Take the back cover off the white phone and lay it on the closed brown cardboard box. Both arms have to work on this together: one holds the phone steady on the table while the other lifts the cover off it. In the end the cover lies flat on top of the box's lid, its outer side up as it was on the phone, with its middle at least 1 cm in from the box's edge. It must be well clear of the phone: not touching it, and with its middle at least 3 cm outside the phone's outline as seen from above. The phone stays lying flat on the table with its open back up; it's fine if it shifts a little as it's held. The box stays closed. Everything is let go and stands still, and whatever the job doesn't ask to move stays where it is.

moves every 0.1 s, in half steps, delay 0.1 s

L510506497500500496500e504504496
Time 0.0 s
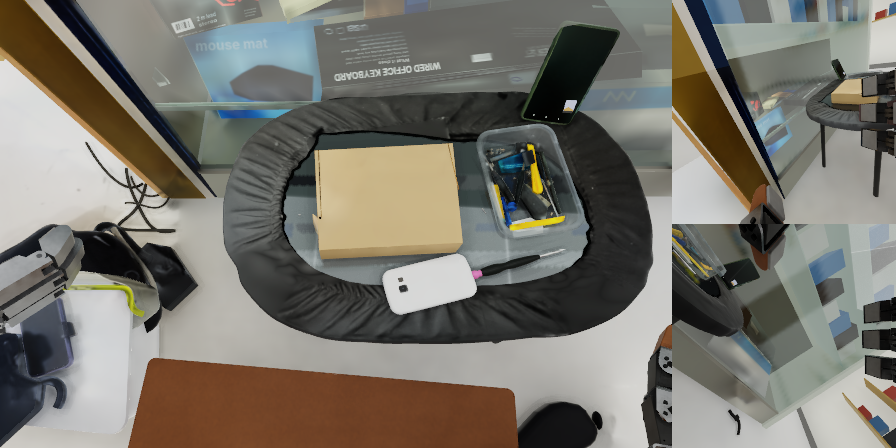C568 R598610258506534594400499507114e589610167 L385607295506534594595470505121e348594223

L535518491497500488500e515516483
L573536480490498477500e527528464
L606550468485496465500e542540443
L631556456483492457500e556546423
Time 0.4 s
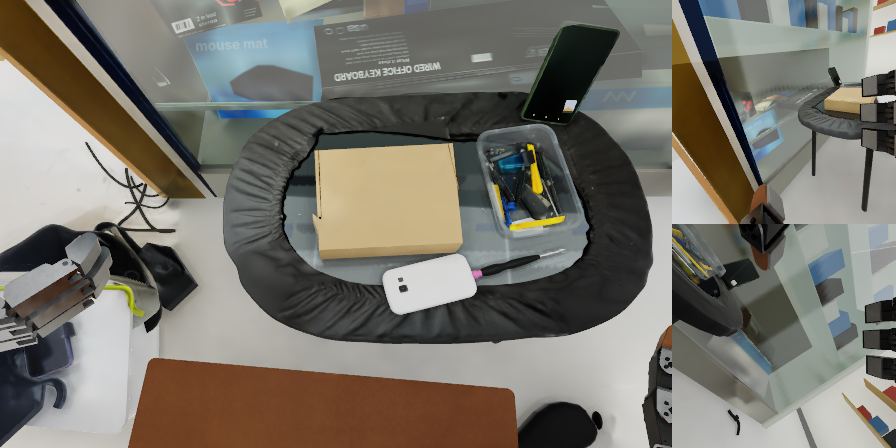C568 R598610258506534594400499507114e589610167 L397613291510537592591458507121e352598217

L646556444476486450500e569546404
L653552434468480444500e578540390
L655546428459472443500e584530375
L649542428453464443500e590514365
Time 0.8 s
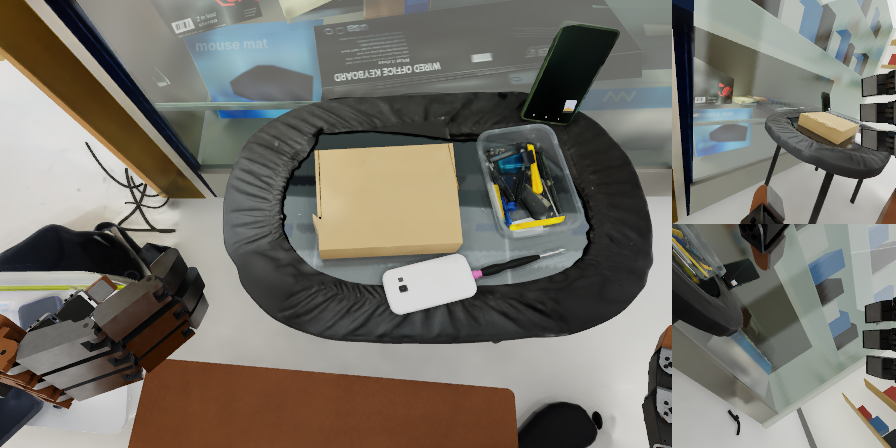C568 R598610258506534594400499507114e589610167 L433625276516552584562429533121e369606193

L637540429446460448500e591498362
L623540428440458453500e592480366
L611544429437456459500e590464370
L599548430435458465500e587452383
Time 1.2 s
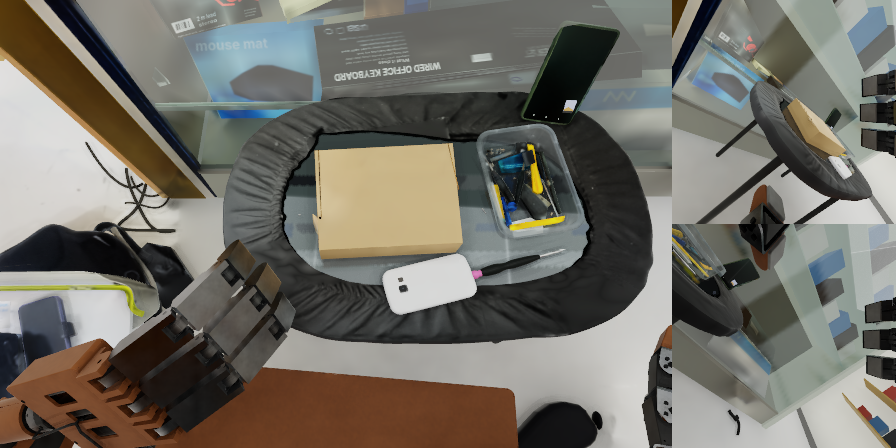C568 R598610258506534594400499507114e589610167 L461633261517578561519437575121e388603165

L587548429436464471500e580444399
L577544430438470477500e570440416
L567538435446474482500e561442433
L558532441455480486500e548450450
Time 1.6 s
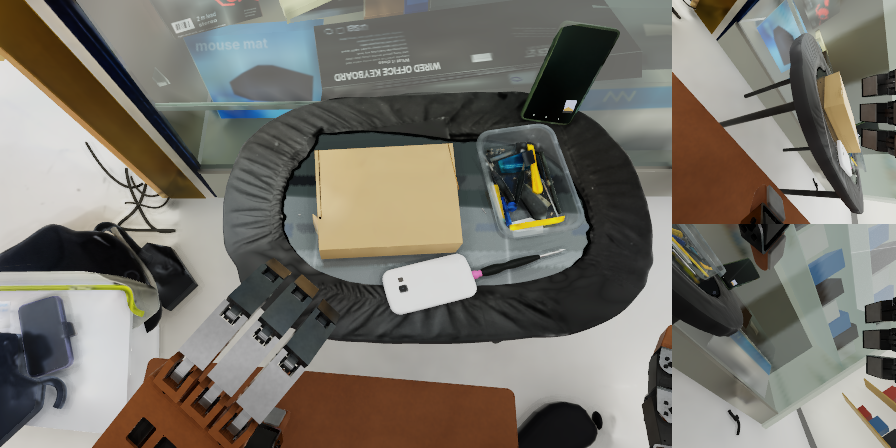C568 R598610258506534594400499507114e589610167 L476640249521593530492471595121e402594148

L541524457465486491500e536462467
L522516474480492496500e521478482
L507508489494498498500e508492495
L500504498
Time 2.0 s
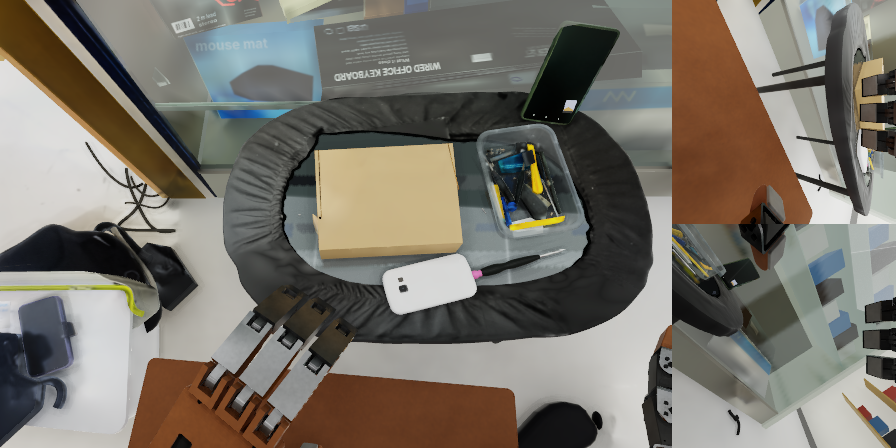C568 R598610258506534594400499507114e589610167 L484644241526596512482493598121e409586140

hold
L500504500
L500504500
hold
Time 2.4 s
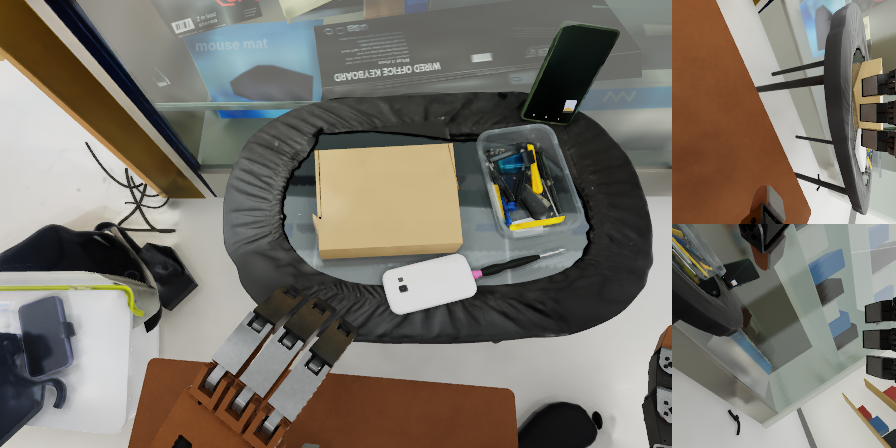C568 R598610258506534594400499507114e589610167 L484644240526596512482493598121e409586141

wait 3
R500500502e500500500
R496502506498498500500e500500498
R491504515494496502500e500500496
R488506523490494503500e498500494
R482508527490492503500e496500494
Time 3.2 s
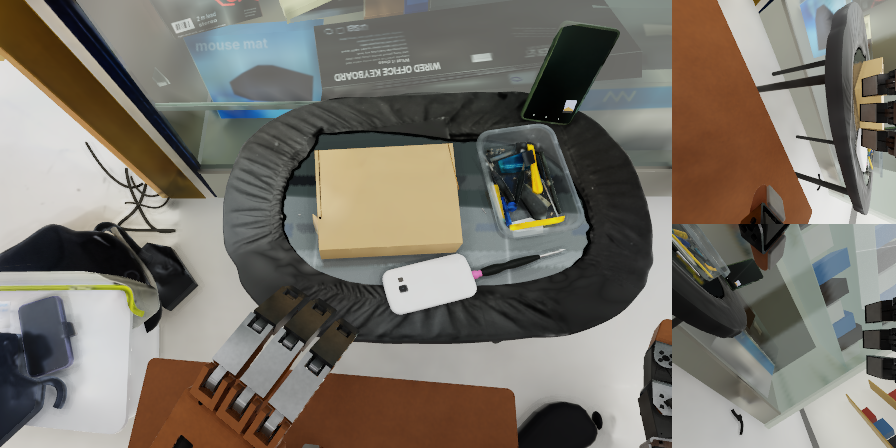C568 R597611261503539592400498504114e589610167 L484645240526596512482493598121e409586141

R479510534488490503500e496500494
R475512540484490503500e495498492
R469512543482488503500e495498490
R461512545482484503500e495498488
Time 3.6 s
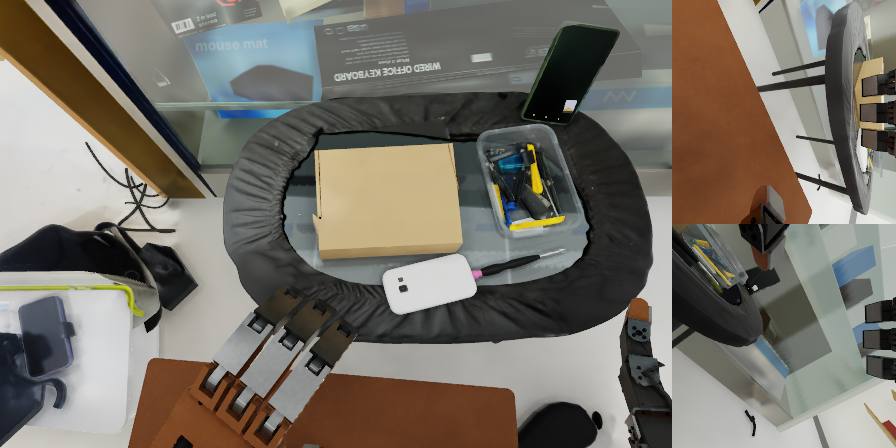C568 R591614269495549587400496497114e588609165 L484645240526596512482493598121e409586141

R457514545480484502500e493498487
R453514546480482500500e491498487
R447512546480480500500e493498487
R443512547478480500500e493498487
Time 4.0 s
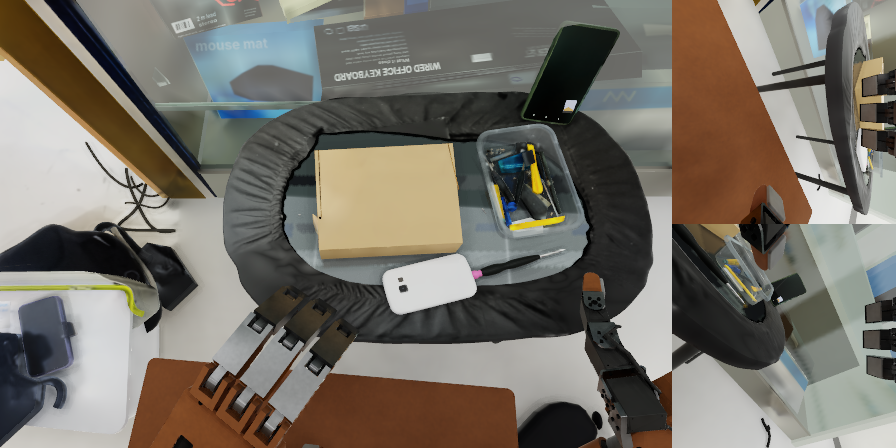C568 R581617279484561577401494484114e587609162 L484645240526596512482493598121e409586141

R441510543478478500500e491498485
R437510539478478498500e491496483
R435508535479476494500e491496485
R432506531479474494500e493496483
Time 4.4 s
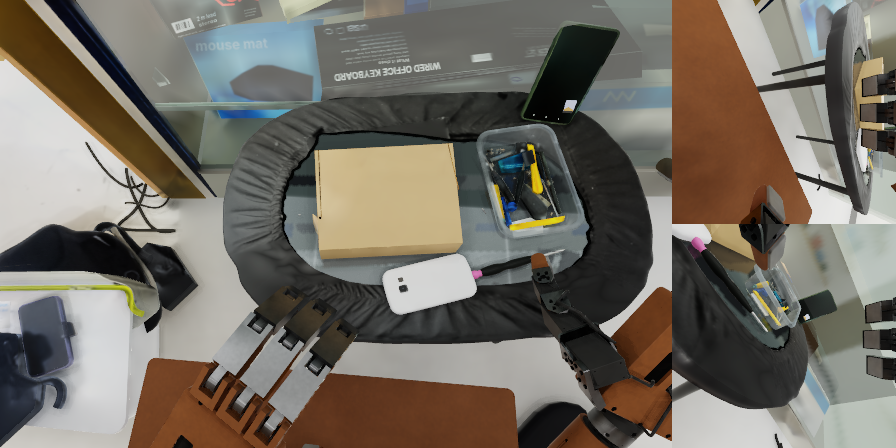C568 R569619287474572564405492471114e585608159 L484645240526596512482493598121e409586141

R434504525479476492500e491496483
R433502519479476490500e491496483
R433498513481474487500e493494483
R436498507483474487500e493494483
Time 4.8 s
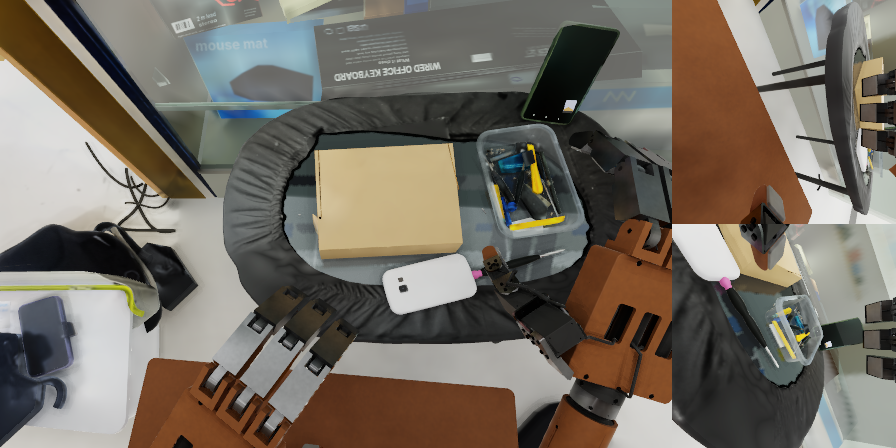C568 R553619293470584545412494452114e583607155 L484645240526596512482493598121e409586141

R442500503483474485500e491494483
R446500496483474483500e491494483
R449500490484474481500e491494483
R453500486484476481500e491494483
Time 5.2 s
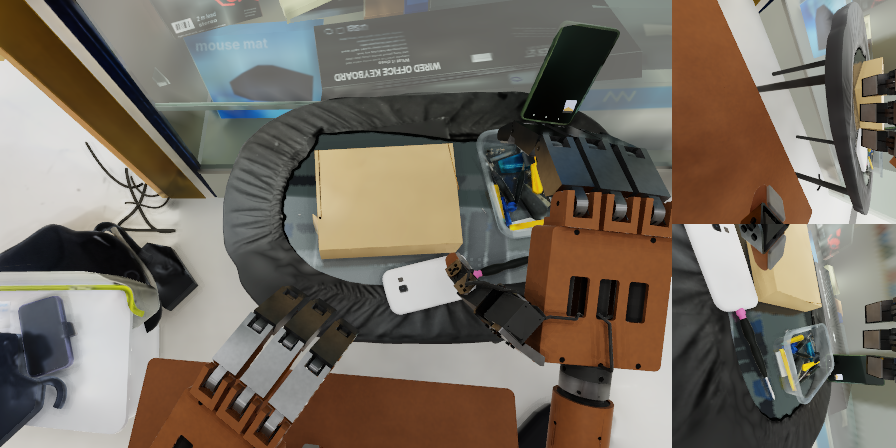C568 R541619292474592528423497436114e581606151 L484645240526596512482493598121e409586141

R458500481486476481500e491494485
R464500477486476481500e493494485
R474504474486478477500e493494485
R478504470488478481500e493494485
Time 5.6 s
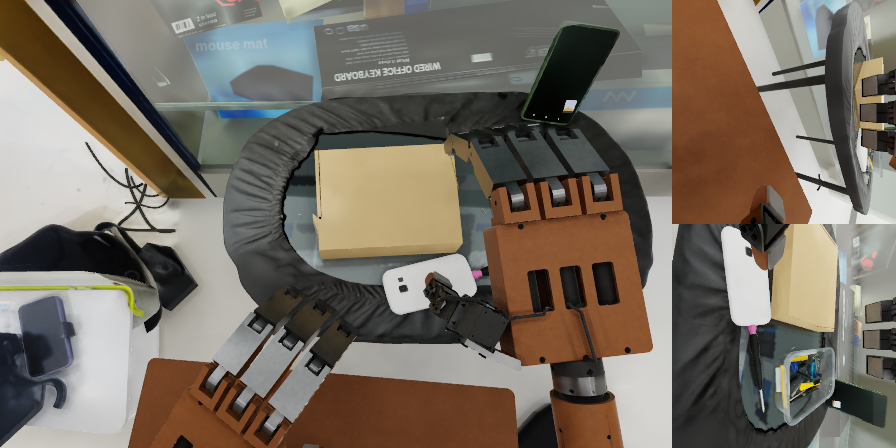C568 R533619288486598515435502424114e580605148 L484645240526596512482493598121e409586141

R483506467488480479500e493494485
R490508469490482477500e493494487
R489506467491480483500e497496488
R497508466490482481500e497496490
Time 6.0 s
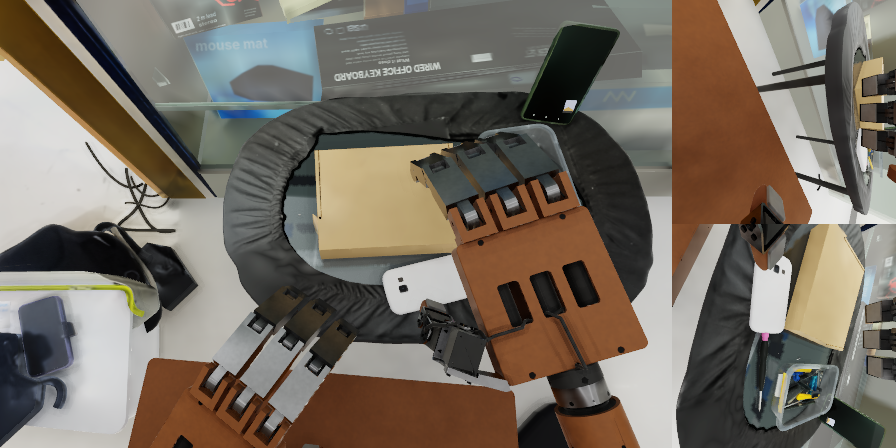C568 R530620281501600506447506415114e578603145 L484645240526596512482493598121e409586141

R497508466491484483500e495494488
R503508468492486481500e495494490
R506508469493488485500e497496490
R506508473493490487500e495496492
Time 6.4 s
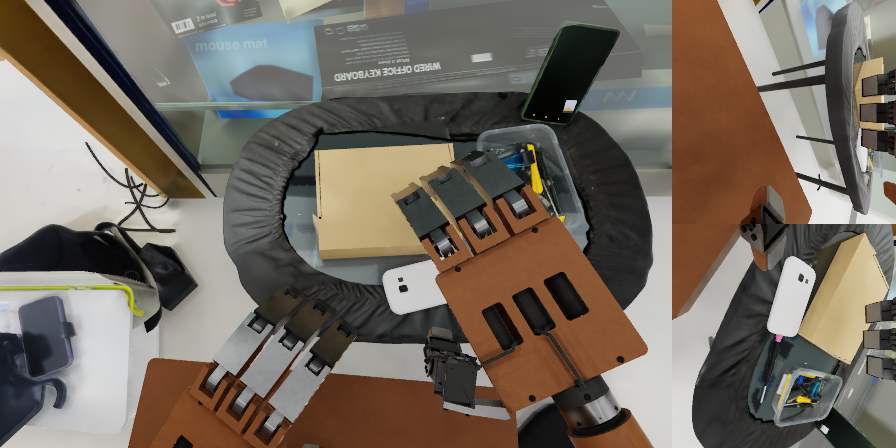C568 R530622274513599501458506409114e577602143 L484645240526596512482493598121e409586141

R506506475495492488500e495496492
R506504479495492488500e498496494
R505504484495494492500e498498498
R505504490498496494500e498498496
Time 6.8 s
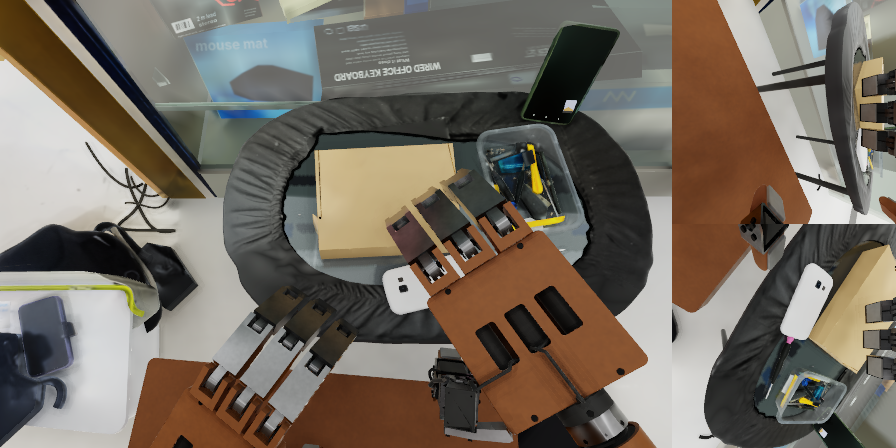C568 R531623269521598498464506407114e577602142 L484645240526596512482493598121e409586141

R504502494e500498498
Re500500498
hold
hold
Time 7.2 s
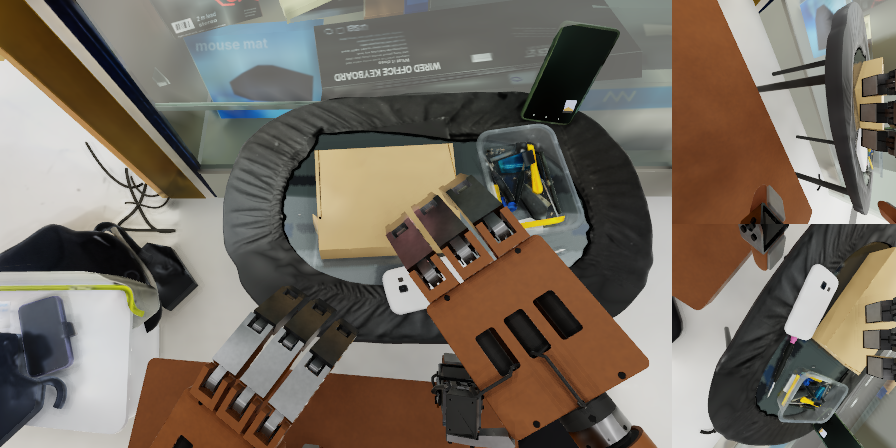C568 R532623268522597498465506407114e576602141 L484645240526596512482493598121e409586141

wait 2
R500502500500500500460
R500504502500500500460
R500506500
R500504500500500500494
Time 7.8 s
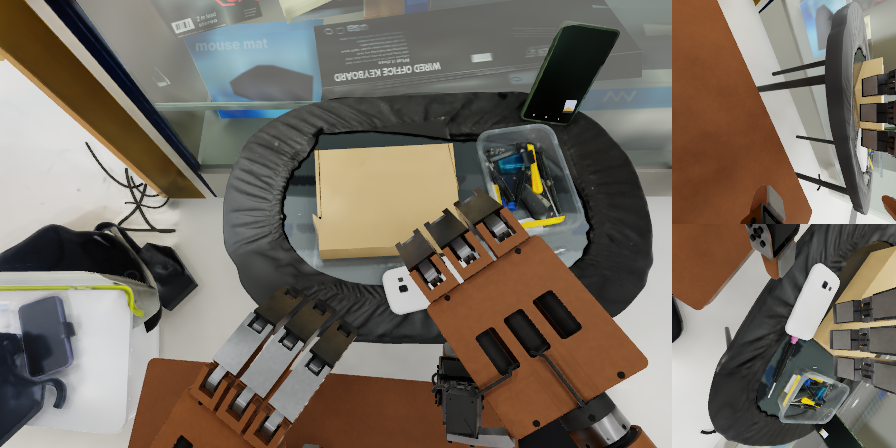C568 R532624268522597497464506407074e577602141 L484645240526596512482493598121e409586141

R500504500
R500504500
R500504500
R502506500
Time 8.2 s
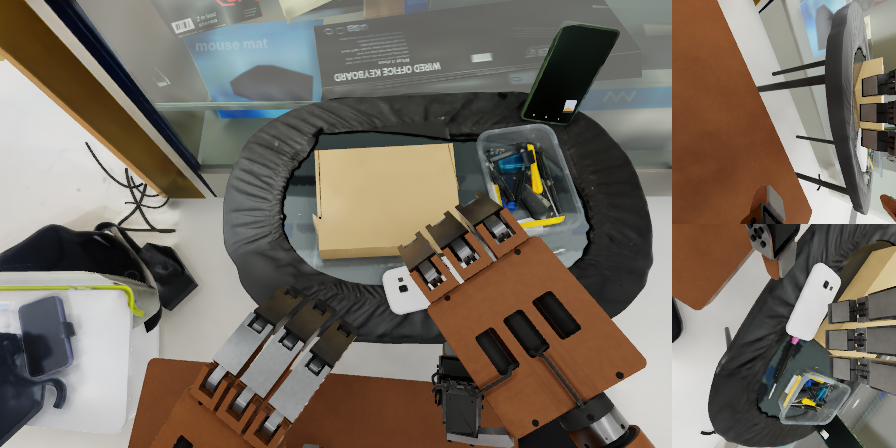C568 R532625268522597497464506407070e577602141 L484645240526596512482493598121e409586141

R502504500
R500504500
R500506500
R500506500e516502503
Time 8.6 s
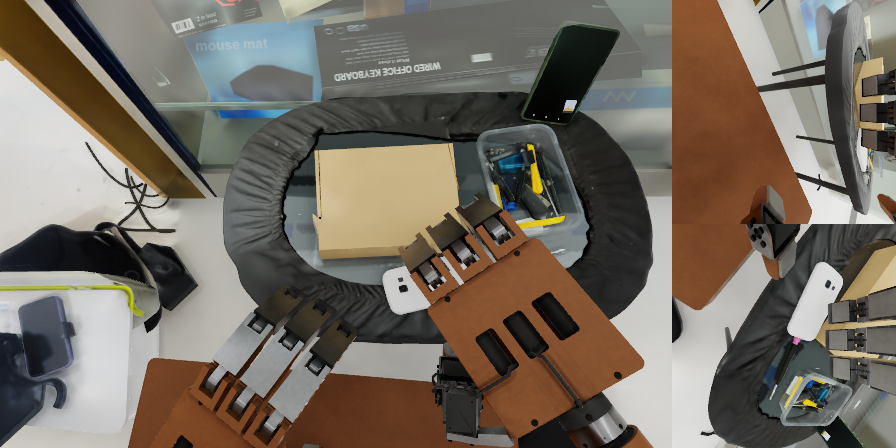C568 R532626268522597497464506407070e579602141 L484645240526596512482493598121e409586141

R500504500e516502503
hold
R500504500
R500506500
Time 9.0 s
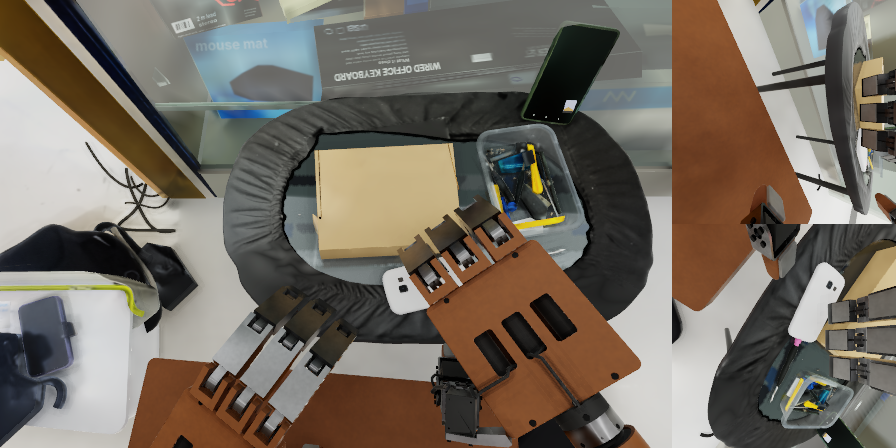C568 R532627268522597497464505407070e580602141 L484645240526596512482493598121e409586141

R500504502
R500504502
R500504500
R500504500
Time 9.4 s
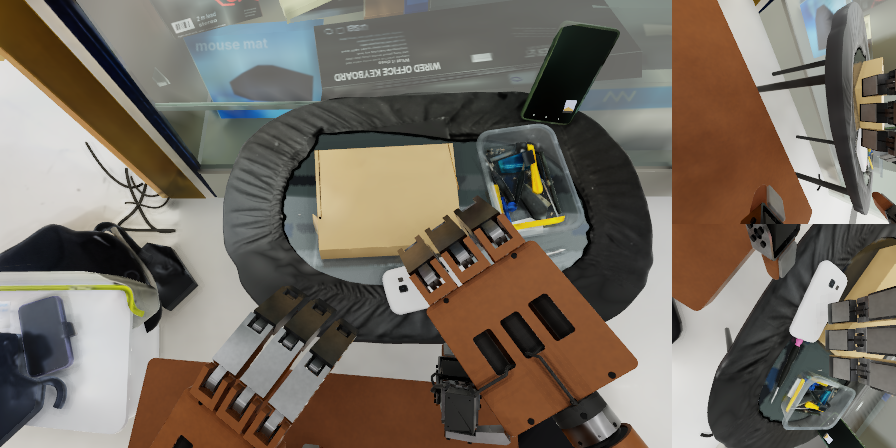C568 R533628268522597497464506407070e581602141 L484645240526596512482493598121e409586141

R500504500
R502504500
R502504500
R500504500
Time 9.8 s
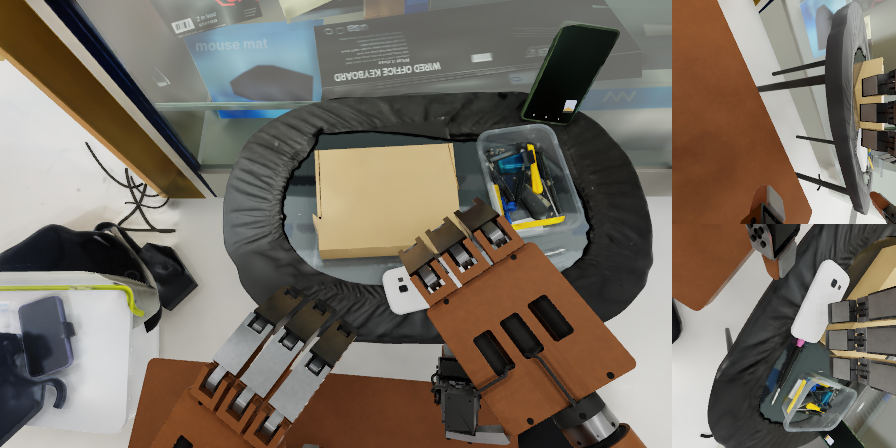C568 R533629268522597497464506407070e582602141 L484645240526596512482493598121e409586141

R500504500
R500506500
R500506500
R498504500
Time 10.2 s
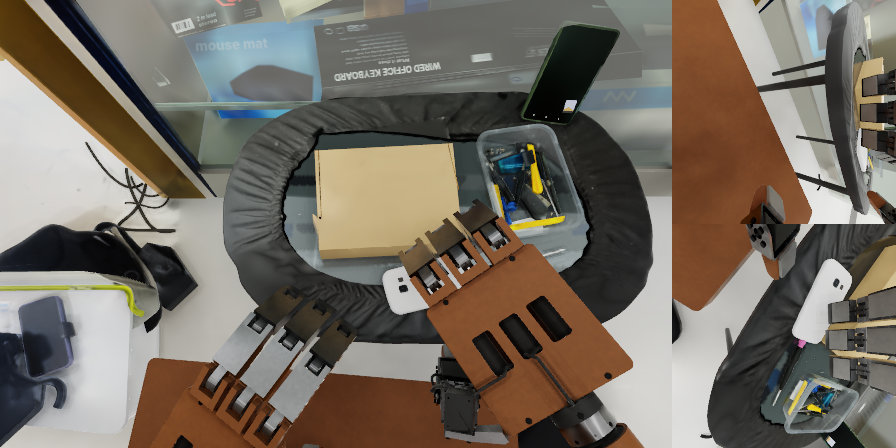C568 R533629268522597497464506407070e583602141 L484645240526596512482493598121e409586141

R500504500
R500504500e514502503
R500504500
R502506502
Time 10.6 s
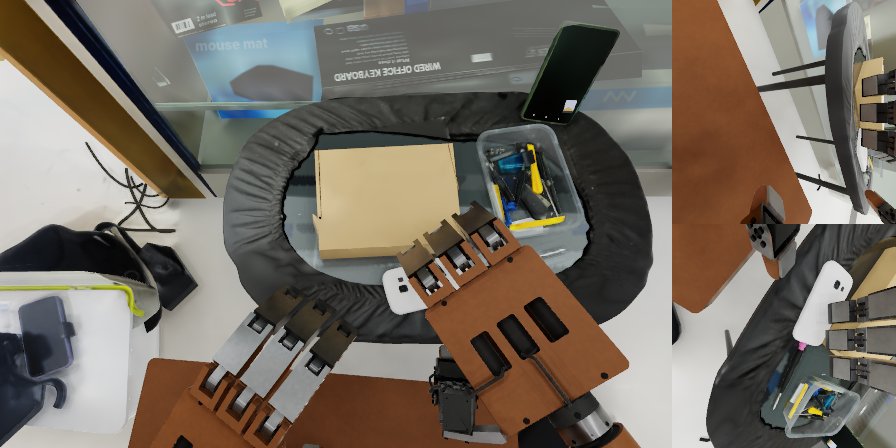C568 R532630268522598497464505407070e584602142 L484645240526596512482493598121e409586141

R500504500
R500504500
R500504500
R500504500
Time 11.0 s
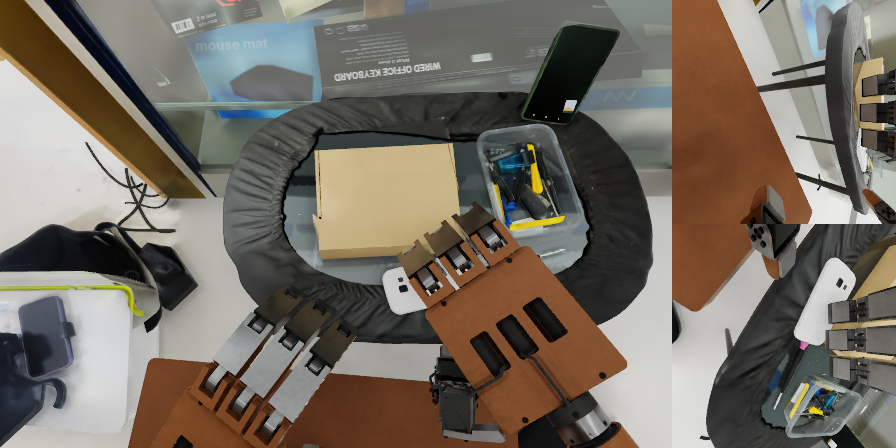C568 R533631268522597497464506407070e586602142 L484645240526596512482493598121e409586141

R500506500
R500506500
R500500500
R500500500
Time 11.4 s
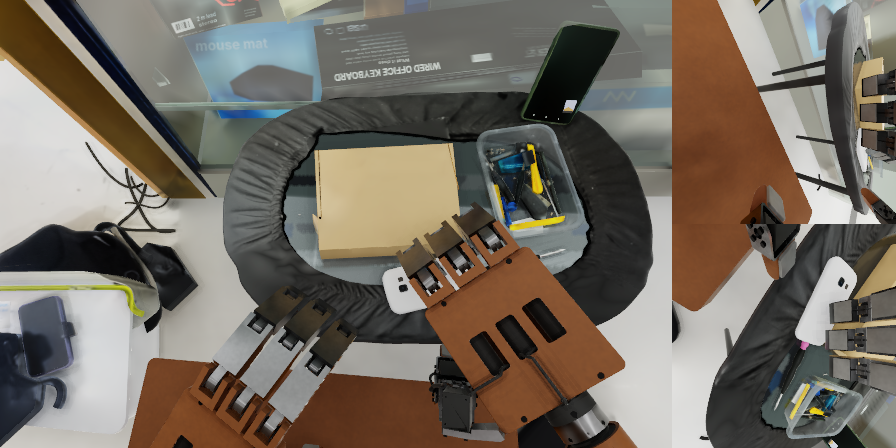C568 R533632268522597498464506407070e586602142 L484645240526596512482493598121e409586141

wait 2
R500504498
R500506498
R497504486
R494502476
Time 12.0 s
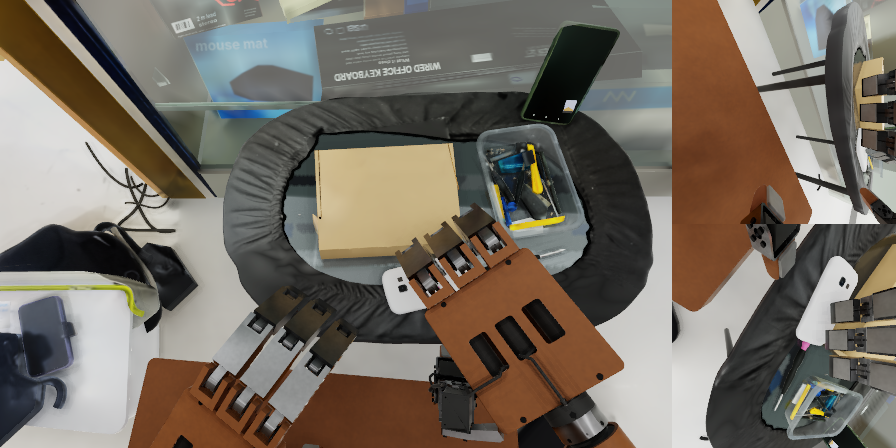C568 R533632268522597498464506407070e587602141 L484645240526596512482493598121e409586141

R494502472
R496500472
R496502478
R496502478
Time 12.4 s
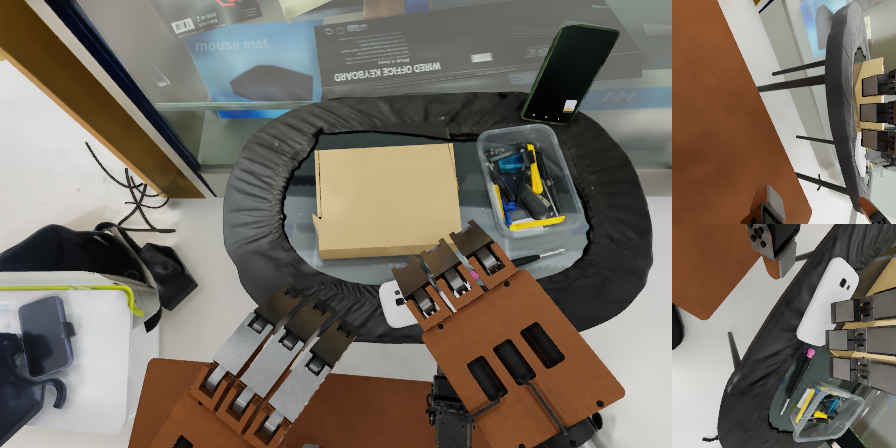C568 R532632262522598498464506407070e587600136 L484645240526596512482493598121e409586141

R496500474
R494500472
R494502472
R494502476
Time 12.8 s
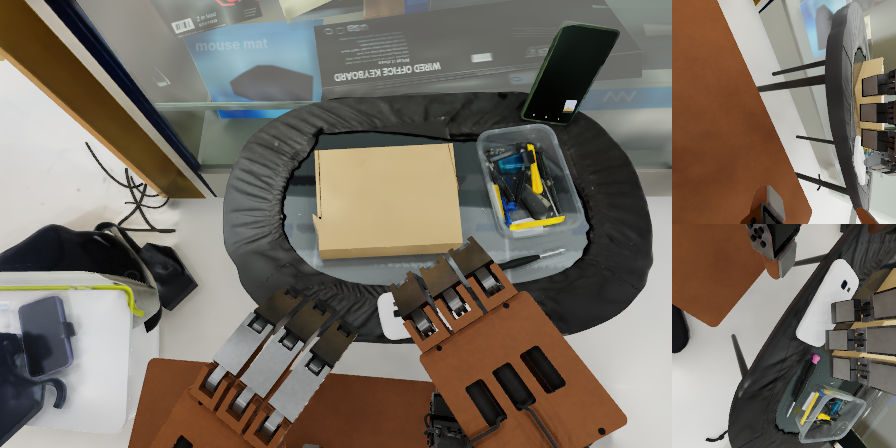C568 R531632258522598498464506407070e588597132 L484645240526596512482493598121e409586141

R497492488
R500482496
R495488508
R491496519
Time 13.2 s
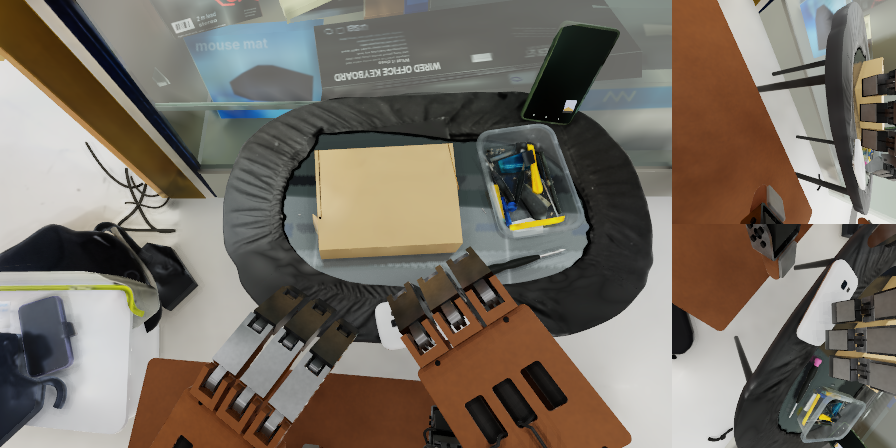C568 R530631255522597497465506407070e588596130 L484645240526596512482493598121e409586141

R489496519500498500500e496516524
R491496517e500514524
R495496516500498498500
R493498515
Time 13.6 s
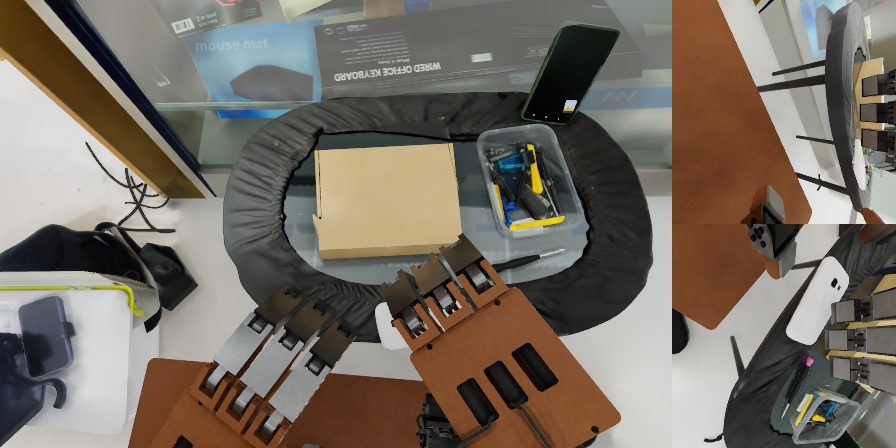C568 R528630259522597497466505406070e585599134 L484645240526596512482493598121e409586141

R493498513
R495500510500498500500
R495500510
R497500510
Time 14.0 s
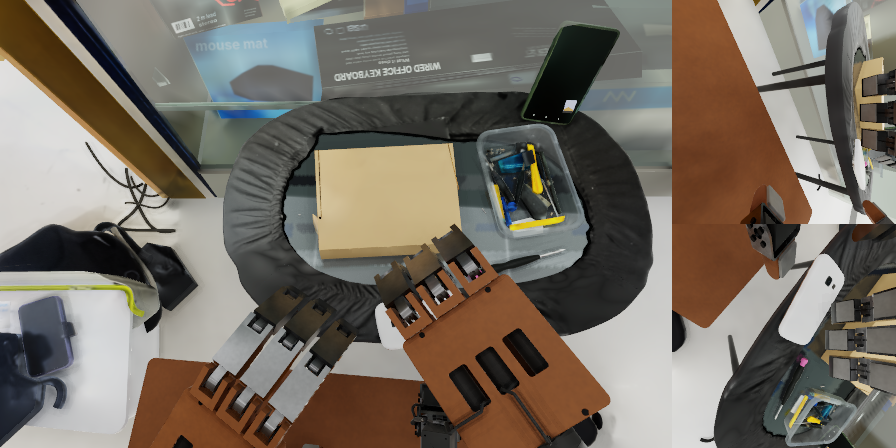C568 R527630261523597497467505406070e583600137 L484645240526596512482493598121e409586141

R497502508
R495502508
R494502506500498500500
R496500506e507506511
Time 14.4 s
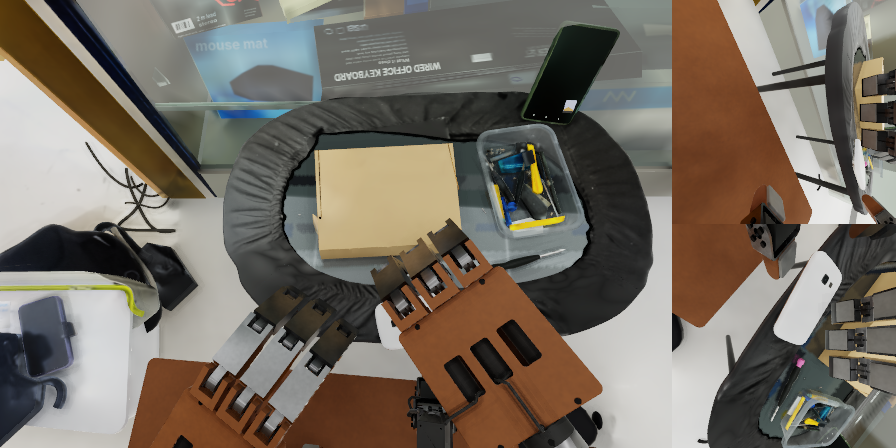C568 R526630263523597497467505406070e583601138 L484645240526596512482493598121e409586141

R496500506
R498502506
R498500504
R498500504
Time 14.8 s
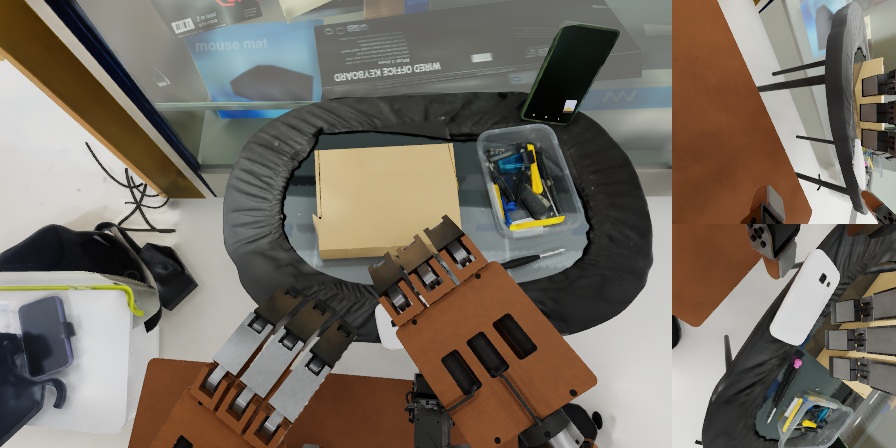C568 R525631264523597497468505406070e583602140 L484645240526596512482493598121e409586141

R498500504
R498500504
R496500504500498500500
R496502504
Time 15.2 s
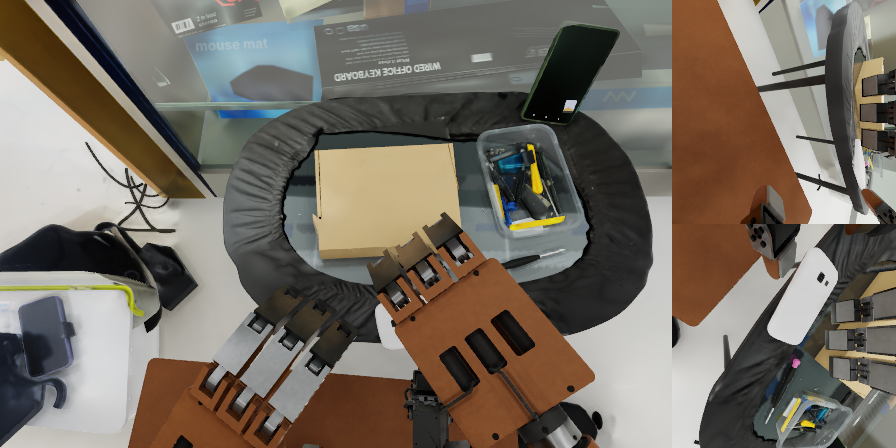C568 R525631265523597497468505405070e583602141 L484645240526596512482493598121e409586141

R498502506
R498500504
R498500504
R498500504
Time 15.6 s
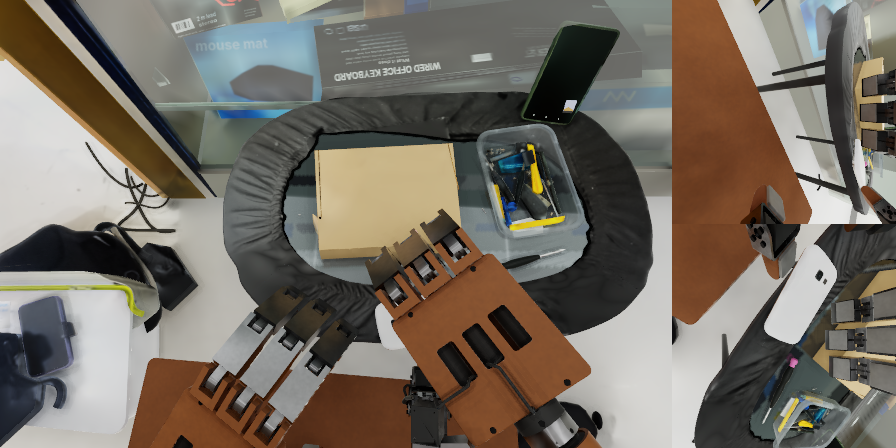C568 R525631266523597498468505405070e583603142 L484645240526596512482493598121e409586141

R498500504
hold
hold
hold
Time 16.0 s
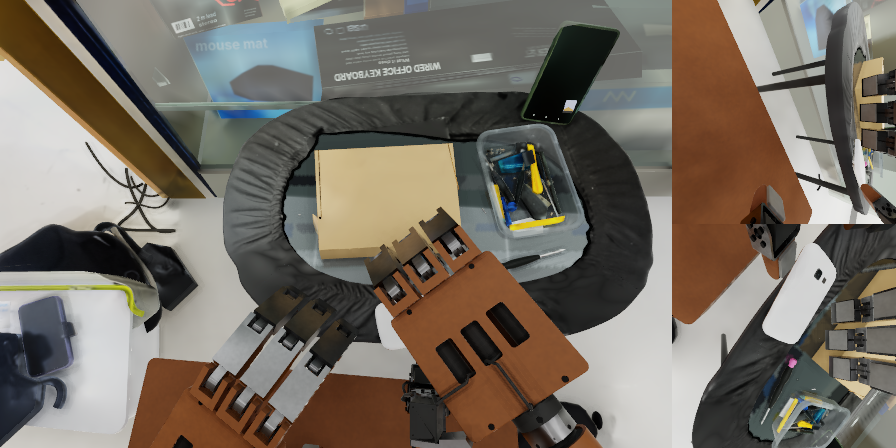C568 R525631266523597498468505405070e581603143 L484645240526596512482493598121e409586141

hold
R492502497496502496500 L500500500500500500493
R484504495491506493500 L500500500500500500493
R488510497494506496500
R496516498
R500514500 Le486504499
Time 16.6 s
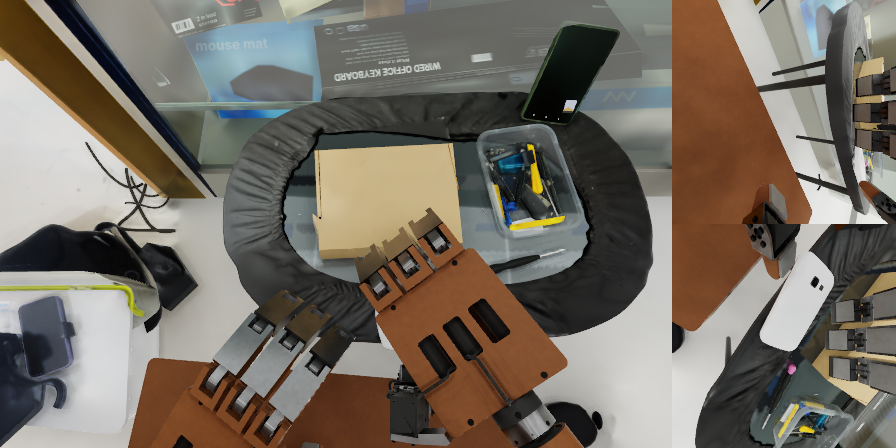C568 R522633266526596493465503406070e573602142 L484645240526596512482493598114e409586141

R500510500 Le484506499
R500512500
R500508500
R500504500
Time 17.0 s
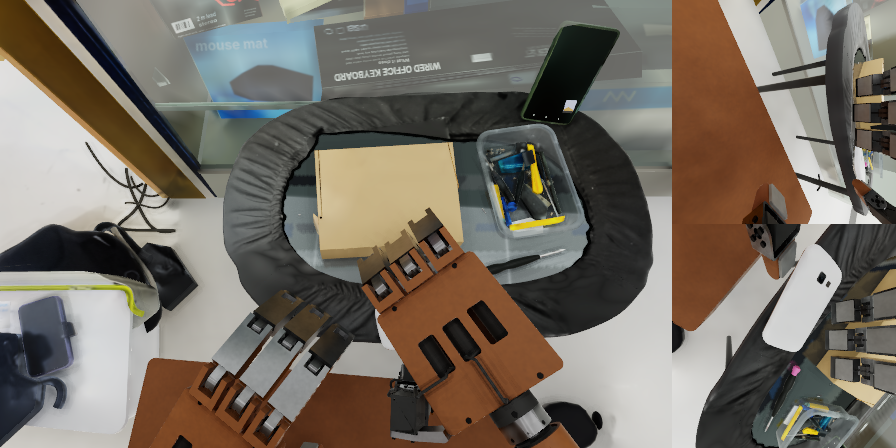C568 R523634266526596494465503406070e574602142 L484645240526596512482493598114e408587141

R498504498500498500492
R500502498500498500492
Re492498497
Re488496497
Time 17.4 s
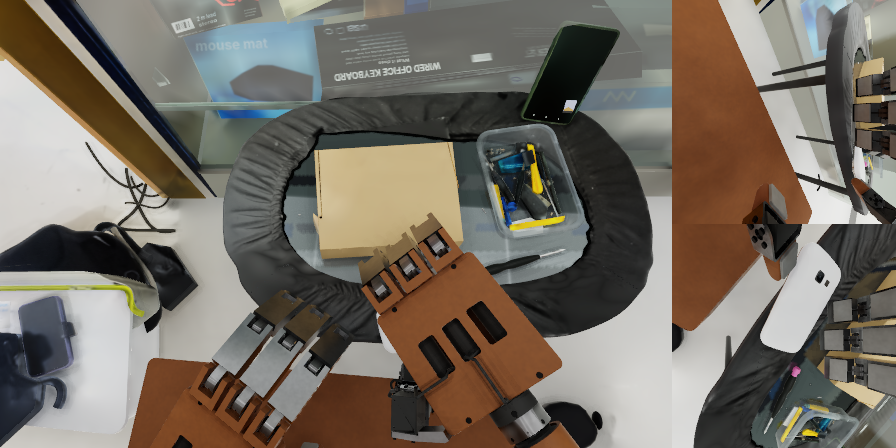C568 R523635266526596494466504406061e575602142 L484645240526596512482493598114e408587141

hold
hold
hold
hold
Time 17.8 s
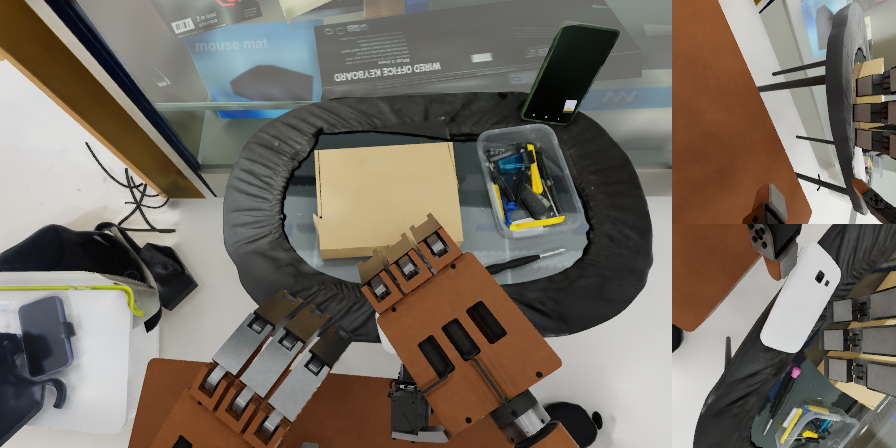C568 R522635266526596494466503406061e574602142 L484645240526596512482493598114e407587141

R500500500500500500489
R500500500500500500489
hold
hold
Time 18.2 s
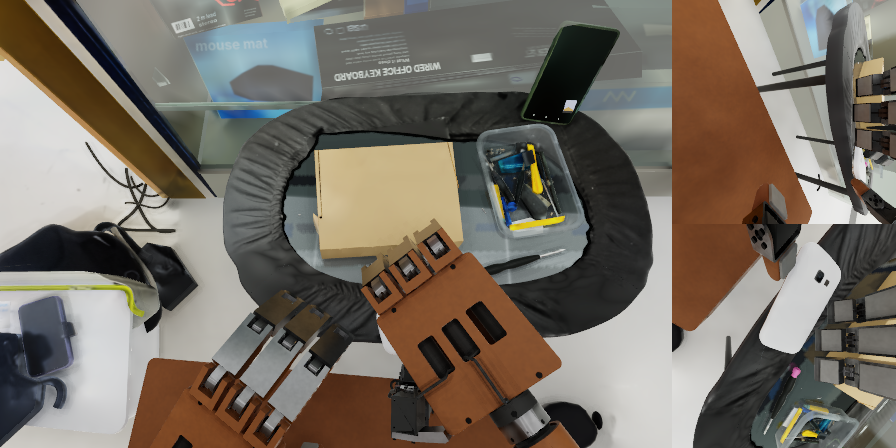C568 R523635266526596494466503406049e574602142 L484645240526596512482493598114e408587141

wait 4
R500498500498500504500 L504502502
R500496500498500506500 L508504503
R500496500498500506500 L510504505
R502496500499500508500 L508502505
